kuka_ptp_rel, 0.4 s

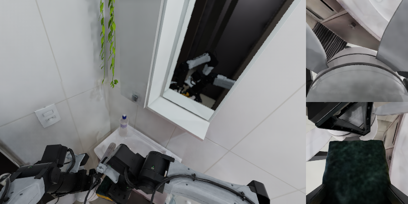R joints 46 75 66 -55 -7 1, 199 4 233, 22 39 -90, 74 -67 -11, 57. L joints -10 88 59 -51 30 2, 269 98 156, 5 -52 -85, -27 -83 49, 93. Camera 48 23 763, 67 -42 -61, -39 -90 19

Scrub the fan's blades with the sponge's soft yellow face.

R: PTP_REL {A1 0.28, A2 -0.05, A3 -1.70, A4 1.07, A5 0.10, A6 0.01}
R: GRIP(42.3)
L: GRIP(74.4)
